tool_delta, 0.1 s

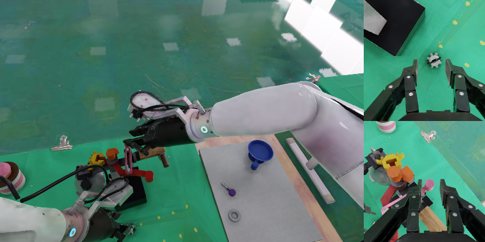R -101 500 364, -68 66 32, 37 -7 93, 28. L -116 679 202, 25 91 32, 81 -1 -59, 42. Camera 763, 6 75 65, 100 -7 0

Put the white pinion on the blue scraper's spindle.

R500500500 L495503505501496495499
